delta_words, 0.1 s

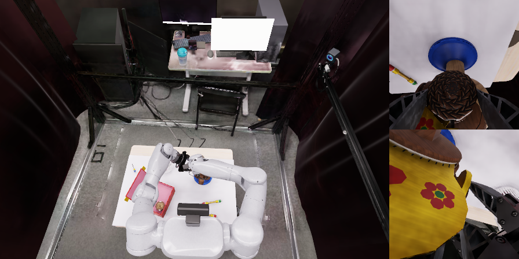R -25 1301 575, -14 90 41, -95 0 -32, 11. L -28 1356 577, 64 75 -12, 19 0 98, 58. Camera 1518, -1 84 54, 100 1 0

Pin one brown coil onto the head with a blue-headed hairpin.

R down 2 close 11 L tipaway 0 open 13
